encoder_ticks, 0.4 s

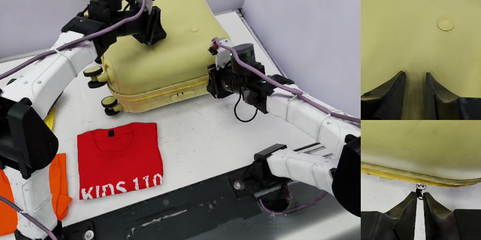R joints 8 58 33 -11 -7 2, 296 -239 118, 78 23 -59, 22 -97 -10, 8. L joints -38 123 117 -18 25 11, 440 -122 253, 40 -84 -37, -91 -42 -1, 31. Camera -117 -8 719, 47 -15 -87, -31 -95 -1
2140,2713,2424,1921,1970,2070,8,1610,3443,3381,1838,2328,2174,31

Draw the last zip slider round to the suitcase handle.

1805,2802,2368,2093,1551,1773,0,1613,3446,3373,1825,2324,2175,30
